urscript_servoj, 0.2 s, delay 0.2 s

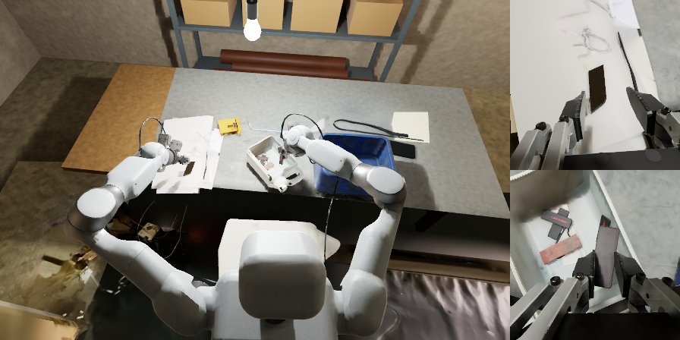R joints 40 68 -82 68 145 -42 41, 702 -67 135, 40 9 -91, 21 -98 0, 23. L joints -65 -39 123 -80 -120 32 1, 649 396 139, 49 -10 -86, -17 -98 1, 45. Camera -115 38 1240, 55 2 -84, 3 -100 -1
servoj([0.6932, 1.1833, -1.4268, 1.1908, 2.5239, -0.7277, 0.7227]) # right
rq_move(197) # right
servoj([-1.1384, -0.6858, 2.1382, -1.4011, -2.1003, 0.5563, 0.0217]) # left
rq_move(142) # left

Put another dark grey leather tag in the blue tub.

servoj([0.7726, 1.1085, -1.5040, 1.2800, 2.5407, -0.7223, 0.6760]) # right
rq_move(255) # right
servoj([-1.1641, -0.7096, 2.1869, -1.4021, -2.1164, 0.5398, 0.0338]) # left
rq_move(140) # left
